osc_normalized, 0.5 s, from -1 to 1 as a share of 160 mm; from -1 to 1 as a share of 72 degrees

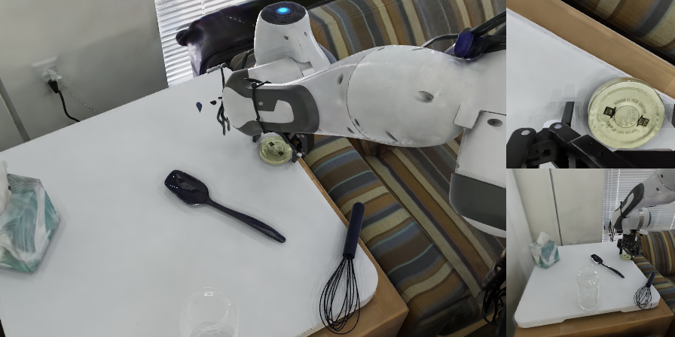R 678 -139 5, 0 -1 -100, -100 10 0, 88. Camera 381 515 929, 28 -52 -81, -88 -47 0

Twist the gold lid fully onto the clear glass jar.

[0.001, -0.003, 0.000, 0.000, 0.000, 0.000, -0.99]
